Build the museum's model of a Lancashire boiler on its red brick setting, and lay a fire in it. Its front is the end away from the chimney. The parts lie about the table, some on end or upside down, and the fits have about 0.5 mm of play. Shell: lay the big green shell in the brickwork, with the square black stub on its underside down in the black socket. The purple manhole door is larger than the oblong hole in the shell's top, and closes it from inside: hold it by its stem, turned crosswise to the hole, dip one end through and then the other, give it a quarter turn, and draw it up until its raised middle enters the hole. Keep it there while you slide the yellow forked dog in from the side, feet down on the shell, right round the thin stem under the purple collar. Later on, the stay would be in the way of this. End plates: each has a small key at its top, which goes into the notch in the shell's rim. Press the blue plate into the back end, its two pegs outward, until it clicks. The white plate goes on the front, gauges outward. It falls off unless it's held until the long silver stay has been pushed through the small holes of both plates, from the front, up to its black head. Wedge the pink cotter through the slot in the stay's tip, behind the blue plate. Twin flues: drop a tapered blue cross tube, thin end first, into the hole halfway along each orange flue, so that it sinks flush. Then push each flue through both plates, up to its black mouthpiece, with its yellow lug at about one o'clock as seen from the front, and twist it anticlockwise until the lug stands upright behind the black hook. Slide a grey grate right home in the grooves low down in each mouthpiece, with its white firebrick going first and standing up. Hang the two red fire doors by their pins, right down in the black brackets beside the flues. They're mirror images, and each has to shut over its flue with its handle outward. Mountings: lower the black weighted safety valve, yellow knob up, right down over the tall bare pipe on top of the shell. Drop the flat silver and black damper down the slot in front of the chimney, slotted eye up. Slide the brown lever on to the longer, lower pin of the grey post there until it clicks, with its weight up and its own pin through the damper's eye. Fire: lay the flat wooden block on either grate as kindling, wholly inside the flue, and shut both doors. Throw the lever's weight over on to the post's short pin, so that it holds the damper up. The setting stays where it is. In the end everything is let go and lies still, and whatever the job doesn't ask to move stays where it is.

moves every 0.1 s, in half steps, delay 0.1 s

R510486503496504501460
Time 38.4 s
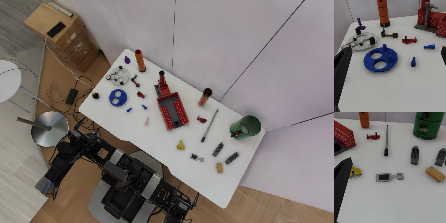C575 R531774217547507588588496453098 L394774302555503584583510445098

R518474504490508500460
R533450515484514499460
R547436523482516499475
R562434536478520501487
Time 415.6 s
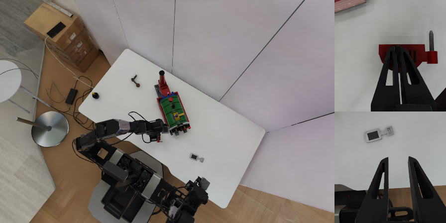C575 R544767227540573555581500441022 L489816289536593493502492400006

L584512408511496484495
L603520427513482473495
L607526443510474463495
L604528448508472460495
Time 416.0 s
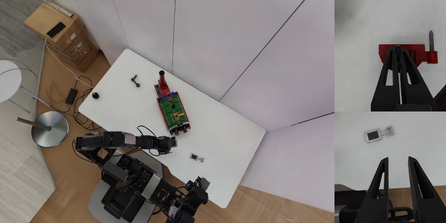C575 R544767227540573555581500441022 L505818273548587504509499400006

L586530451502472462495
L576534454497474462495
L545530470499484476495
L521526482499494488495
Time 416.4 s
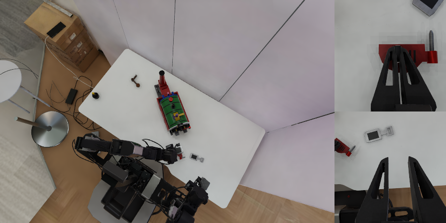C575 R544767227540573555581500441022 L522823265567572517528496404006

L508516494
L506506501
L502502503
hold
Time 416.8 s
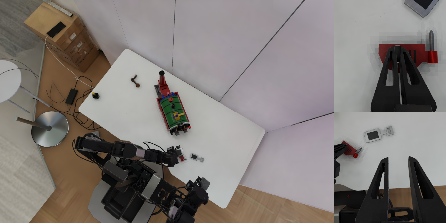C575 R544767227540573555581500441022 L523826262569570517529494405006

hold
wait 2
L501504504
L500508507501498502495
L499512508
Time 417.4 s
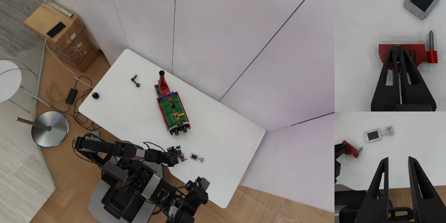C575 R544767227540573555581500441022 L524826262570570517529494405006

L499514508
L499512508
L499512506
L498508504
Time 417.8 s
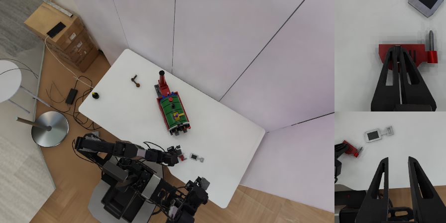C575 R544767227540573555581500441022 L524828263569570518530494405006

L498506504
hold
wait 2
L500502503498500501522
L498502501498500501522
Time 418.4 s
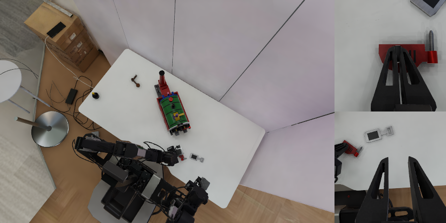C575 R544767227540573555581500441022 L523829264569570518530494405008

L500500500500500500516
hold
hold
hold
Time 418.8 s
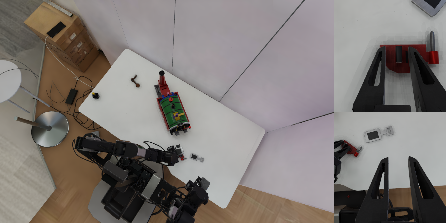C575 R544767227540573555581500441022 L523829264569570518530494405026

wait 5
R502506509493492498517 L502474503
R502514516484484495517 L505450506
R500524530473472490510 L505420514
R498528538466462488500 L508396524500496493500
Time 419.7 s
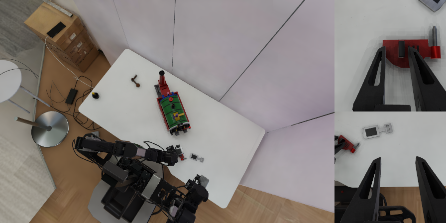C575 R544769229538576552585493448038 L522827264567572518530496405026

R494534546461454484500 L487388549502492499500
R493536548460450482500 L470386567502492503500
R486540548460448482500 L448396588504488505500
R483540547461450481500 L432410597502486506500
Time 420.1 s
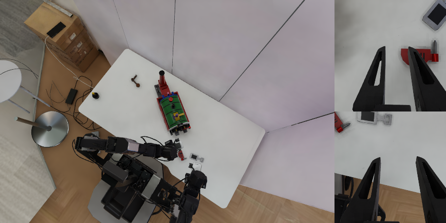C575 R543776237533585541594472482038 L519808274565573522534497406026

R477542547463448480500 L412434597502484509500
R476542545463446480500 L404442593502484509500
R474542542463446480500 L397446586503486510500
R471544541463448480500 L395448583502486509500
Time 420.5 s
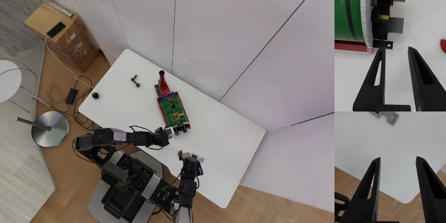C575 R539784245533590530588460525038 L503796291558576529544501410026

R467544539465448479500 L391448578500484507500
R465546536465446479500 L389446575499482506500
R462546533465446479500 L389442572500482503500
R461546531466446481500 L391438571499482498500
